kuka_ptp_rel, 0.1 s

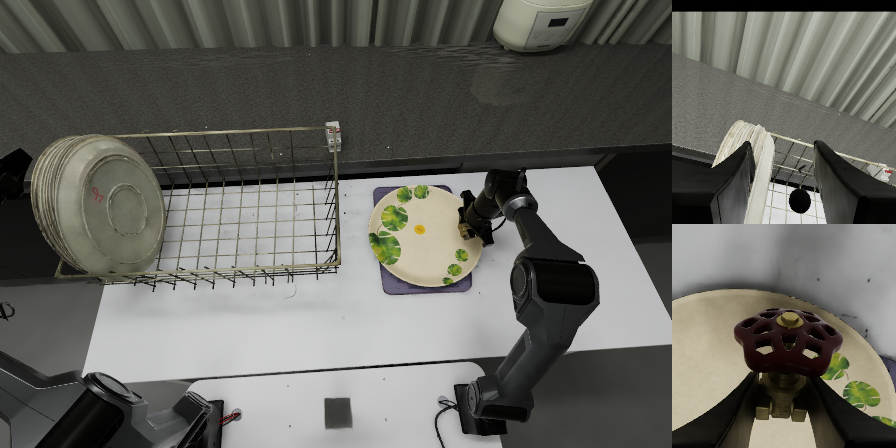R joints -8 112 -82 1 62 72, 389 -350 66, 5 0 -100, -98 -17 -5, 32. L joints 53 85 -100 -61 68 38, 352 471 454, 96 -5 -29, 4 -95 31, 46. Camera 4 5 865, 47 -3 -88, -6 -100 0

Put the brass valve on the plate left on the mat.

R: PTP_REL {A1 2.02, A2 -0.11, A3 0.13, A4 0.01, A5 0.08, A6 0.15}
R: GRIP(0.0)
L: GRIP(46.8)
